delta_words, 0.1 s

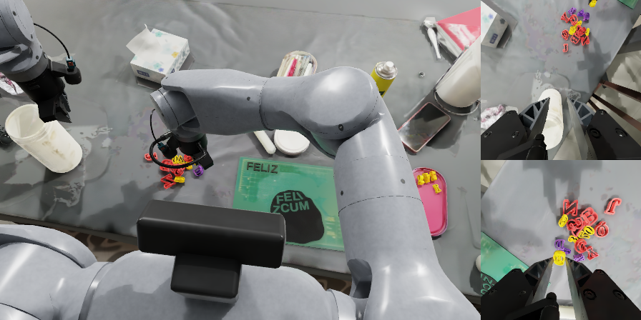R -108 789 375, 0 100 0, -56 0 83, 18. L -378 635 406, 0 100 0, 28 -1 -96, 28. Camera 864, 0 90 43, 100 0 0

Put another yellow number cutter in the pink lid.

R right 17 up 6 near 1 cw 10 close 2 L right 0 tipaway 0 close 1
